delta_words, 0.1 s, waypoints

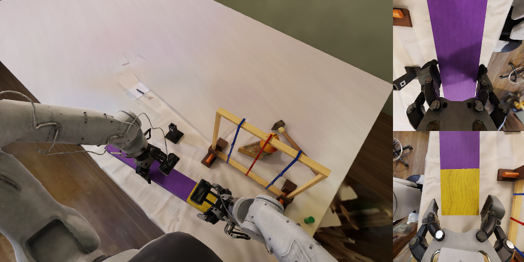R 35 760 161, -56 76 34, 52 0 85, 105. L -147 758 272, 29 94 -19, -53 -1 -85, 83. Camera 868, 0 86 50, 100 0 0

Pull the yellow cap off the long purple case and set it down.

R left 1 tipaway 0 close 60 L right 0 tipaway 0 close 41
